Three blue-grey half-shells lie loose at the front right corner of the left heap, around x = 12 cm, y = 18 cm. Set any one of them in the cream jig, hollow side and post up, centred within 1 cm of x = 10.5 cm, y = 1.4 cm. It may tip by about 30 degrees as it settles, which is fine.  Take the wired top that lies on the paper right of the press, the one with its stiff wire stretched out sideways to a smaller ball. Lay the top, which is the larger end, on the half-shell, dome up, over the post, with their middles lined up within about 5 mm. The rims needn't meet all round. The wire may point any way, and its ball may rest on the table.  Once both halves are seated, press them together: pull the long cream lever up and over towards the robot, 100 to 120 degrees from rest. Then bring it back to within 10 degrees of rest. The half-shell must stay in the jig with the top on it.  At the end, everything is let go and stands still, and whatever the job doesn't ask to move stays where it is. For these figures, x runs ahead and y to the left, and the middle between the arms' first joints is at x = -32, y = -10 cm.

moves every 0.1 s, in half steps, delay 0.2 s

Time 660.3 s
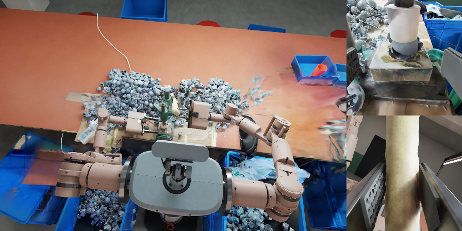C560 R506730385408462490509453588029e630732350 L481796397597525498499499400082e407775329

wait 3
R502494510489500500490
R503490523476500502490
R503490523476500502490
R503490523477500503490
R503492525475500503490
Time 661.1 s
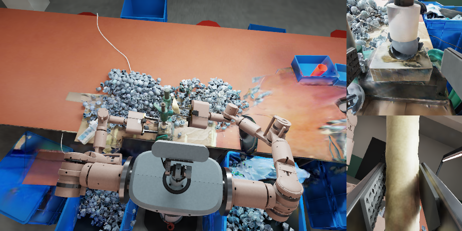C560 R507728389408460495509465593029e630732350 L481796397597525498499499400082e407775329

R502492524477500503490
R502494524477500503490
R502496527475500503490
R503496525476500502490
R503498525477502503490
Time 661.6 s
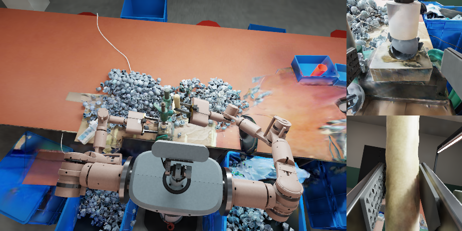C560 R507727396409458505510491599029e630733349 L481796397597525498499499400082e407775329

R503500528476502502490
R503500525479500502490
R503502525479500502490
R502504527475500503490
R503504525477500503490
